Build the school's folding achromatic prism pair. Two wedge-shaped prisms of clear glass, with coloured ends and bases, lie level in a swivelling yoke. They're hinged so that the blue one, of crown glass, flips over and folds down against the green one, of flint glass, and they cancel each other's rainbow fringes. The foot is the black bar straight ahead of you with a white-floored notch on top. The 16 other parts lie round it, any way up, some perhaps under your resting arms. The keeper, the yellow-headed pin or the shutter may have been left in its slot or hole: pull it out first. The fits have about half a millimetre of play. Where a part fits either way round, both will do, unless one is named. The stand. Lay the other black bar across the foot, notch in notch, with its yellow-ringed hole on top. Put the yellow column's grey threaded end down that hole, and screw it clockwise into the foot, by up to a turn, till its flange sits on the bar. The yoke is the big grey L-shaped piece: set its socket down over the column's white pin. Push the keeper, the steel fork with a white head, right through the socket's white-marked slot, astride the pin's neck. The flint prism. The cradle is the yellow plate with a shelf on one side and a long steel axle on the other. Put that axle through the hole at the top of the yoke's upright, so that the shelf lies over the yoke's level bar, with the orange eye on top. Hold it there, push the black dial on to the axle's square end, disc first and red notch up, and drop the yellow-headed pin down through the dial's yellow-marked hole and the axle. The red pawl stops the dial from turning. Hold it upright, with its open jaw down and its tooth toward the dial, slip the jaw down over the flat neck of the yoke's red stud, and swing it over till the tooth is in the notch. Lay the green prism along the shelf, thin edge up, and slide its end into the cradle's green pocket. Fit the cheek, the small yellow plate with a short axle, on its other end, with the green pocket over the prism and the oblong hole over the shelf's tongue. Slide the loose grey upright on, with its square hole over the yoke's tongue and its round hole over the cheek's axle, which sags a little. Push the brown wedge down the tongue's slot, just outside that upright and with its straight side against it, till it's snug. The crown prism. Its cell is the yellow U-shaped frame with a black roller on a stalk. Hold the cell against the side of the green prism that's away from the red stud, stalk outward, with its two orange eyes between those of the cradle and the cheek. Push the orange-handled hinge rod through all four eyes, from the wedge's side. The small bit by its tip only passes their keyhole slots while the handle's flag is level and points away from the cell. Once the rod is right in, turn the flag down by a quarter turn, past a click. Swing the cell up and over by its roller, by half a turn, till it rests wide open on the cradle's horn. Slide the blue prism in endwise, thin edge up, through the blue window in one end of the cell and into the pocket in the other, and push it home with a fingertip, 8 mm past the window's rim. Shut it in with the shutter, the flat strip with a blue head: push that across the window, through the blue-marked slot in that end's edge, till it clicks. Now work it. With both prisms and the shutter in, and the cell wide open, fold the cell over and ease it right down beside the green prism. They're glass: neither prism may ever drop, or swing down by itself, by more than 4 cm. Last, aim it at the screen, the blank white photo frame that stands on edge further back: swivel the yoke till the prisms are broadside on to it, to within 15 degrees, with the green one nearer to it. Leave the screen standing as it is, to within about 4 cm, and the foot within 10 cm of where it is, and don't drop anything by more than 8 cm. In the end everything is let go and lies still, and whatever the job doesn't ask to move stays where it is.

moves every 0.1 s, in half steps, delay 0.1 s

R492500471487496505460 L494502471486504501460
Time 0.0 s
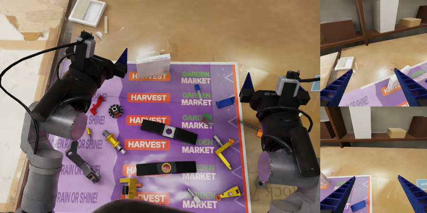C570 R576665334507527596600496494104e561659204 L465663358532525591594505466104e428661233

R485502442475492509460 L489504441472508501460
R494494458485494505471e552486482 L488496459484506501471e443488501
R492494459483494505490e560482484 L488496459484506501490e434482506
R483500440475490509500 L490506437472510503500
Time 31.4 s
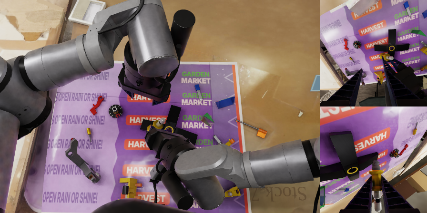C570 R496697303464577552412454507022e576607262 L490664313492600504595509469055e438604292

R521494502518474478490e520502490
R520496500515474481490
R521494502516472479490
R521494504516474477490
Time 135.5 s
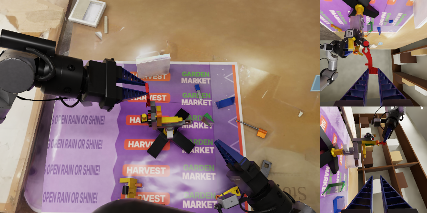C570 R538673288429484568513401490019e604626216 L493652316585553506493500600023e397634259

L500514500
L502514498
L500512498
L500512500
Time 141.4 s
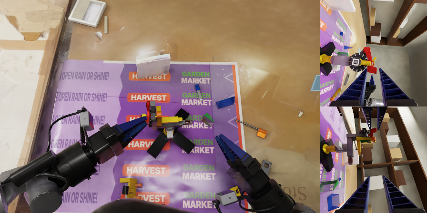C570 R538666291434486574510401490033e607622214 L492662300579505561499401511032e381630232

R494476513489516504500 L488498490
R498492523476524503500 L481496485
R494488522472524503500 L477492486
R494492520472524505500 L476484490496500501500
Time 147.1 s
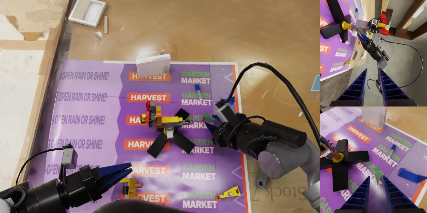C570 R540706313449567554573500568033e599633219 L484665270587516547503404527032e397631183

R494508509
R496510511
R498508509
R501502504500500500467
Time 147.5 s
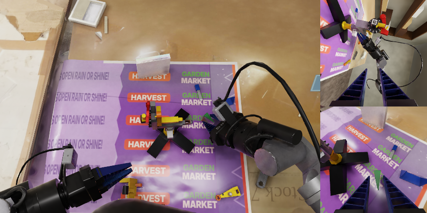C570 R539707314449567554573500568033e598634220 L484665270587516547503404527032e397631183

R503498504500500500467
R503498504500500500482
R502498502500500498486
R502500502500500498486
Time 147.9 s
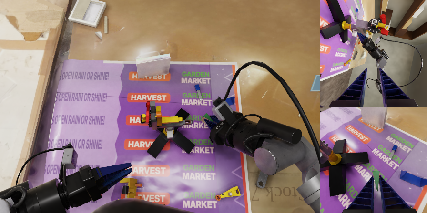C570 R538708315449567554573500568015e597634221 L484665270587516547503404527032e397631183

R500498502500500500486
hold
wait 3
R500460502498502500490
R500422500496506501490
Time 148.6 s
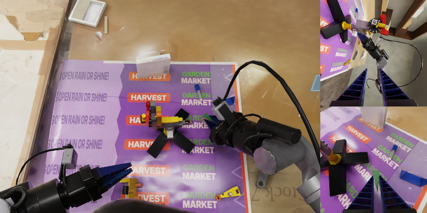C570 R539707314449568553573501568015e598633221 L484665270587516547503404527032e397631183

R493420503491514506490
R485444497480520510490
R483452497476522511490
R486450501478524510490
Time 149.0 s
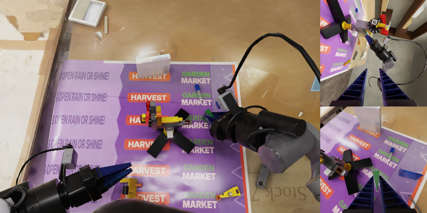C570 R537694313452572551581514557015e601629223 L484665270587516547503404527032e397631183

R485452499480524510490
R485454499480522510490
R485454499478522510490
R485452499476524511490
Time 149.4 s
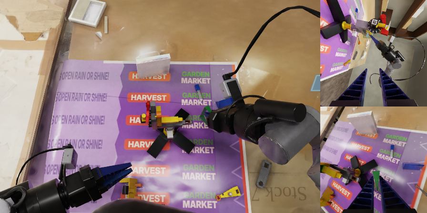C570 R535685312456577546588529537015e600626228 L484665270587516547503404527032e397631183

R484452499478524510490
R484452499478524510490
R485454497478524510490
R487454498478524510490e485492529
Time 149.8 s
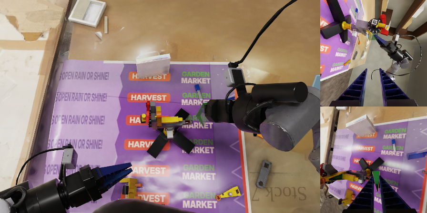C570 R532676311457581539590541513015e598623234 L484665270587516547503404527032e397631183

R487456498476524511490e483494530
R485454499476524513490
R487454498478524512490
R487456498478526510490
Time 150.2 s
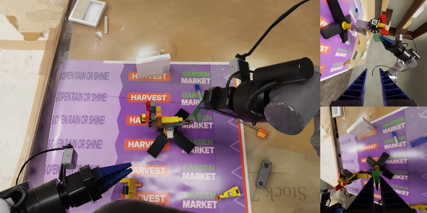C570 R529667310457584532586549488015e595621240 L484665270587516547503404527032e397631183

R487468498476526511490
R487478498476524511490
R489492496476524511490
R487502496476524511490
